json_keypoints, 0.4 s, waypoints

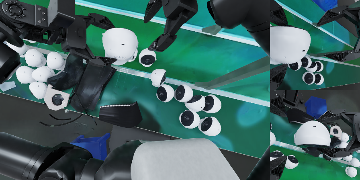R 426 113 546, -22 44 -87, 94 33 -7, 92. L 391 197 521, 29 -70 -65, -96 -24 -18, 88. Camera 192 87 932, 16 5 -99, 23 -97 -1
{"right": {"points": [452.5, 59.7, 649.9, 373.2, 94.4, 549.7, 478.9, 131.4, 541.7]}, "left": {"points": [356.2, 280.8, 599.3, 339.8, 184.2, 511.7, 442.6, 209.5, 530.6]}}

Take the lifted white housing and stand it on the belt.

{"right": {"points": [453.2, 59.1, 648.8, 373.9, 93.6, 548.3, 479.9, 130.2, 540.2]}, "left": {"points": [358.5, 283.7, 600.2, 353.7, 189.6, 514.7, 434.2, 209.6, 529.8]}}
